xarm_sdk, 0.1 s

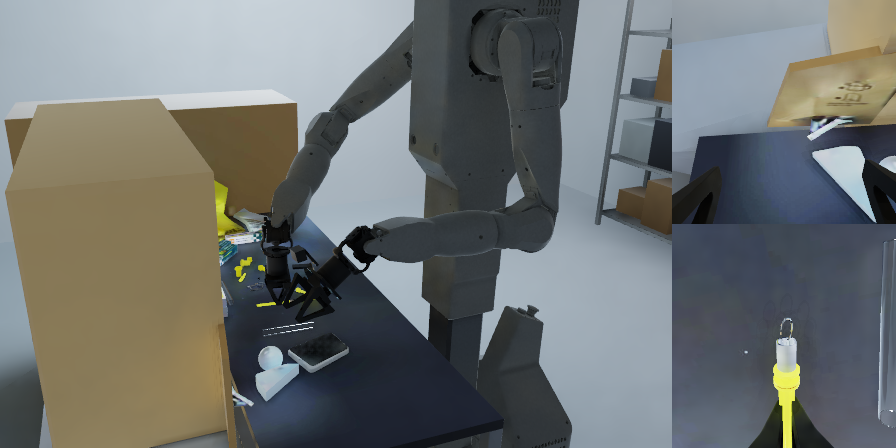R 527 -95 56, 0 0 -100, 24 97 0, 5. L 603 279 225, 80 5 -59, -4 -99 -14, 89. Base. Camera 985 1445 869, -36 -87 -34, -92 38 0
right.set_servo_cartesian([527.2, -94.8, 56.5, -179.8, 0.0, 166.1])
right.set_gripper_position(49)
left.set_servo_cartesian([602.8, 278.7, 224.5, -167.0, -52.6, -12.4])
left.set_gripper_position(843)
base.move(0.0, 0.0, 0.0)

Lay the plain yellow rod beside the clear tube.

right.set_servo_cartesian([523.9, -59.0, 43.3, -180.3, 0.1, 173.4])
right.set_gripper_position(0)
left.set_servo_cartesian([602.8, 278.8, 224.7, -167.0, -52.6, -12.5])
base.move(0.0, -0.2, 0.0)
